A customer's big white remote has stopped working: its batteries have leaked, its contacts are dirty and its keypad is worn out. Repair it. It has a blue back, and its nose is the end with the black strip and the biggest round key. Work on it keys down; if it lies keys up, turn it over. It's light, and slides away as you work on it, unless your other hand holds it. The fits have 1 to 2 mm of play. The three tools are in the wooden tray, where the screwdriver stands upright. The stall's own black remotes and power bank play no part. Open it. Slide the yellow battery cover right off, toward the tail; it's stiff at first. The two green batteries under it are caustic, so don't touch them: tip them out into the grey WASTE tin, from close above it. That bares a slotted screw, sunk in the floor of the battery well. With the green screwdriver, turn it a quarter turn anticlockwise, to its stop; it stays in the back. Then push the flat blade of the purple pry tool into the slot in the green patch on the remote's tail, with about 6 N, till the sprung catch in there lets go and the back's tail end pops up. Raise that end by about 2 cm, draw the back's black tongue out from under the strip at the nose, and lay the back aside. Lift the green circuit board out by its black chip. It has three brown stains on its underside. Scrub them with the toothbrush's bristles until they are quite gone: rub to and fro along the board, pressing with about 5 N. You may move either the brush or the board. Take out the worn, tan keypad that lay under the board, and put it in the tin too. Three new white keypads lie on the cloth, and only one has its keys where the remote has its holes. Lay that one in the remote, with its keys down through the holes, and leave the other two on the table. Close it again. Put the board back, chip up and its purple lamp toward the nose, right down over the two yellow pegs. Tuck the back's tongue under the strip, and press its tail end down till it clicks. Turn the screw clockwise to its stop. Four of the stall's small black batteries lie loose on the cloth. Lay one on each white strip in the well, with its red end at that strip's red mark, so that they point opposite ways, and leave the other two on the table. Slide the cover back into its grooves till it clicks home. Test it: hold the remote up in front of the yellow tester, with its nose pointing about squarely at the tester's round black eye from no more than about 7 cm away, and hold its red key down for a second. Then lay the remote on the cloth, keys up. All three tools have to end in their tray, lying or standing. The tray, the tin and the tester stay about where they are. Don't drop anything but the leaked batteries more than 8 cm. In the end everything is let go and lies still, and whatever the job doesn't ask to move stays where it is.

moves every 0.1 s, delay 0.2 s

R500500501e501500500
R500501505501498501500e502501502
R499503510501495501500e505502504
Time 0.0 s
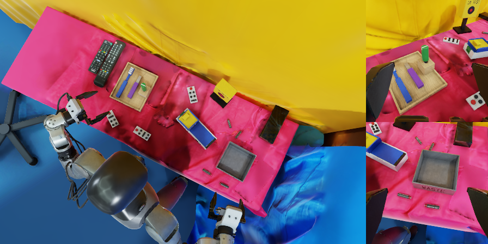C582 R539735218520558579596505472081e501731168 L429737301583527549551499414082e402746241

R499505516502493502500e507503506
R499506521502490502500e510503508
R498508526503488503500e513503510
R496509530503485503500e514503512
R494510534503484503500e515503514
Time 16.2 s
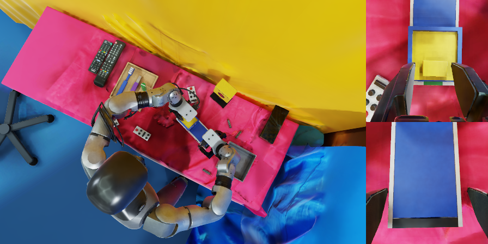C582 R524781271457579544573502568081e526725212 L504771291533587464428499431038e446716291

R499505496 L498505499
R499504496 L498504499
R499504496 L498504499
R500504497 L498504499
R500504496 L498503499
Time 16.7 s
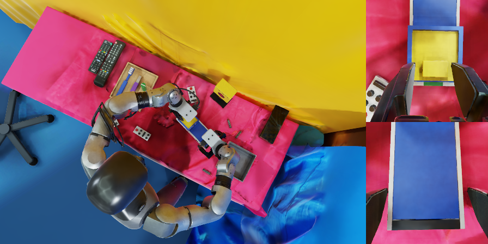C582 R524781271457579544573502568081e526725212 L504771291533587464428499431038e446716291

R500504496 L499503500
R499503497 L499503499
R500503497 L499503500
R500503497 L498503499
R500503497 L498502499
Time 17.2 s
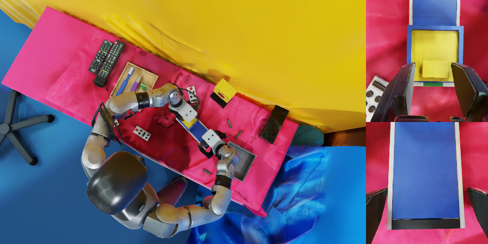C582 R524782271457579544573502568081e526725212 L504772291533587464428499431038e447716291

R500503497 L498502499
R499503497 L498502500
R499503497 L498502500
R500502498 L498502500
R500502498 L498502501
R500501498 L498502500
R500501499 L499501500
L499501500
R500502498
R500501498
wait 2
R500502499
R500501499
R500501499499500499460 L499500501500500500463
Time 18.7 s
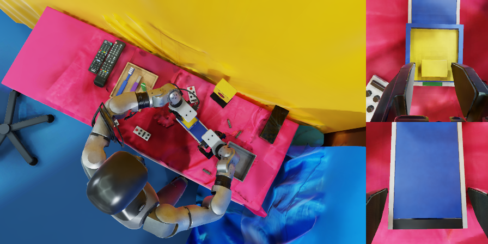C582 R524782270457579543573502568081e526725212 L503772291533588464428499431038e447717291

R500501499499500499460 L500500500500500500463
R501501499500500499460 L500500500500500500474
R501501499500500500460 L500500500500500500474
R501501499500500500460 L500500500500500500474
R501501499500500500460
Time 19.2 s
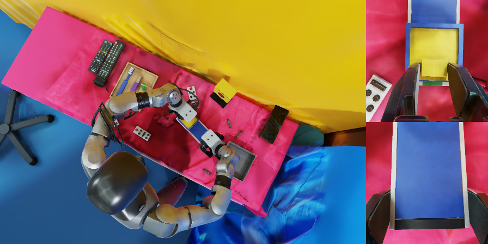C582 R524782270457579543573502568066e526725212 L503772291533588465428499431028e446717291

hold
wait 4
L497500503
L494500506
L490500510
L487500514
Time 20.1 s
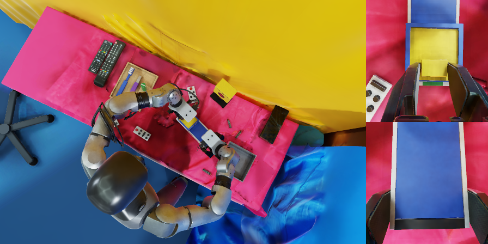C582 R524782270457579543573502568066e526725212 L503772291533587464428499431028e446717291

L485500516
R503501497 L483500519
R504501496 L482501521502498502490
R506502495498502499490 L480501523502497502490
R508502494497502498490 L478501526502497503490
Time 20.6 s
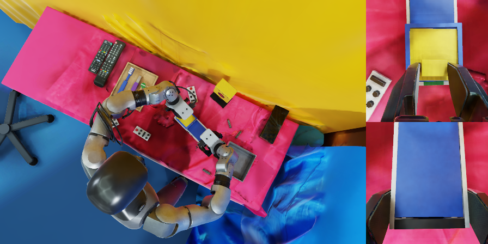C582 R522782272455577545572501570066e526726212 L501772293534586462426500433028e444717292

R509502492497502498490 L477502528503496503490
R511503491496502498490 L477502529503495504490
R512504490496503498490 L478502528503495504490
R506502495497502499490 L490501512
R505501496 L491501509
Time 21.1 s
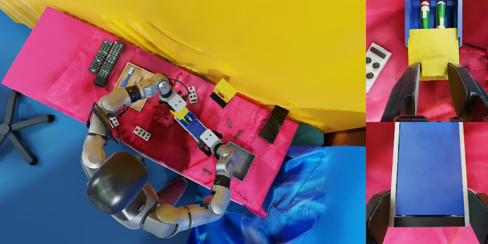C582 R522782272456578545572501570066e526726212 L494772301533587464427499431028e441716293

R505502496498502499490 L493500507
R505502496 L494484506
R505501497 L494469505
R504501497 L497472503
R504501497 L503485497
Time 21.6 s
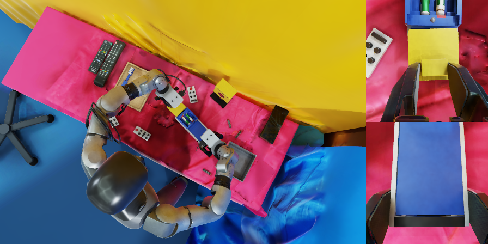C582 R523782271456578544572501569066e526726212 L490770305532588465428499430028e439716293

R504501497 L503495496
R504501497 L503496498
R503501497 L503496499
R503501497 L503495500
R502502498 L503495500
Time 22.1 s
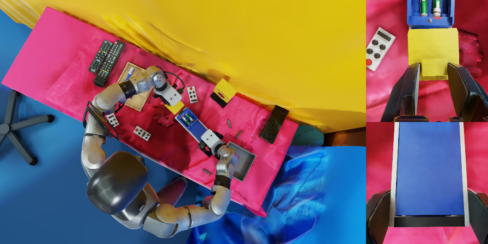C582 R523782271456578544572501569066e526725212 L489765305531588465428498431028e437713294

R502502498 L503496499
R502501498 L504496499
R501501498 L504496499
R502501498 L503496500
R502502498 L503496499
R502502498 L504495500
R502501498 L503496500
R501501498 L503496500
R501501498 L504495499
R502501498 L504496499
R502502498 L504495499
R502501498 L504495499
R502501498 L504495499
R501501498 L503496500
R502501498 L504496499
R502501498 L504495499
R502502498 L504495499
R502501498 L503496499
R502501498 L498493499500498498490
R502501498 L493489498500495498490
R502501498 L490487497500494498490
R502501498 L491488495499495498490
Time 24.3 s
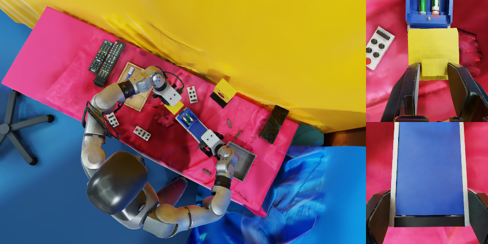C582 R523782271457578544573501569066e526725211 L488765305532588466429498429028e436712294

R502501498 L492488495499495498490
R502501498 L491487495499495498490
R502501498 L491488495499495498490
R502501499 L491492495499492498490
R502501499 L490496496500488498490
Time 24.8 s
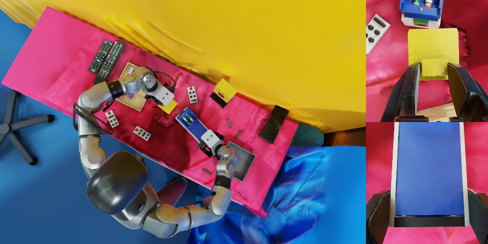C582 R523782271457578544573501569066e526725211 L481761304535588469436498423028e427708295

R502501499 L489500495499487499490
R501495499 L493502495499490499490
R501489499 L498502496499493499490
R500484500 L499503498499494499490
R497480503 L499503499499494499490
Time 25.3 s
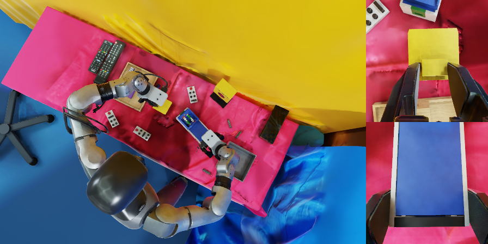C582 R524781270458579544573501568066e527725211 L477761303540588475449499414028e419706293

R496478505 L499503499499495499490
R494474508504497501490 L499502499500495498490
R493472511505497501490 L498503499500494499490
R493472511505497501490 L498503499499494499490
R497475508506498500490 L499504499499494499490
